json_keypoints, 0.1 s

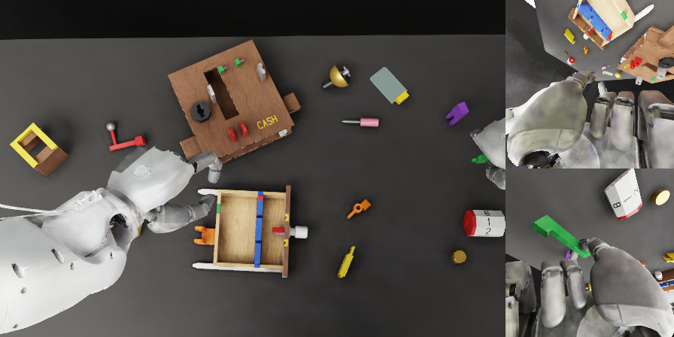R 454 -430 78, 2 -25 -97, -100 -1 -2, 7, tips -44 -84 190, -41 -98 189, -23 -75 100, -5 -78 94, 15 -85 83. L 428 34 205, -1 -53 -85, 97 -22 12, 16, tips -39 85 193, -38 107 192, -17 77 102, 2 78 96, 21 80 84. Camera 260 -6 1026, 23 -3 -97, -11 -99 0
{"right": {"points": [451.9, -400.3, 194.6, 467.5, -430.2, 78.6, 440.5, -430.3, 78.2], "thumb": [-44.1, -83.9, 190.2], "index": [-41.3, -97.8, 189.4], "middle": [-23.3, -75.0, 99.7], "ring": [-4.6, -78.2, 94.3], "little": [15.0, -85.1, 83.4]}, "left": {"points": [429.8, 98.2, 306.7, 445.2, 30.4, 207.3, 410.8, 38.3, 202.9], "thumb": [-39.0, 84.7, 192.6], "index": [-38.2, 107.2, 191.9], "middle": [-16.9, 76.6, 102.2], "ring": [1.9, 78.5, 95.6], "little": [21.4, 80.2, 84.4]}}

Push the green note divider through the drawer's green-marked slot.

{"right": {"points": [451.9, -400.1, 194.7, 464.2, -430.1, 78.7, 444.2, -430.2, 78.3], "index": [-41.2, -97.6, 189.3]}, "left": {"points": [431.3, 98.5, 352.4, 449.6, 30.0, 253.4, 409.5, 39.2, 248.3], "thumb": [-39.5, 83.9, 193.0], "index": [-38.8, 109.1, 192.8], "middle": [-16.9, 76.5, 102.2]}}
